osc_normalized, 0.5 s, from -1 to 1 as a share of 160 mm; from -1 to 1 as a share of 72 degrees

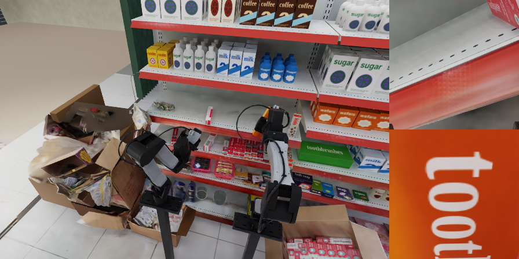R 326 -193 332, 93 13 -35, 1 -94 -33, 41. L 326 172 200, 99 9 8, 12 -89 -44, 64. Camera -564 -102 914, 77 22 -60, 27 -96 0

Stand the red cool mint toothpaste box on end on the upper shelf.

[0.066, -0.398, -0.085, -0.150, -0.115, -0.075, 0.30, 0.163, 0.560, -0.574, -0.217, 0.172, 0.118, -0.28]
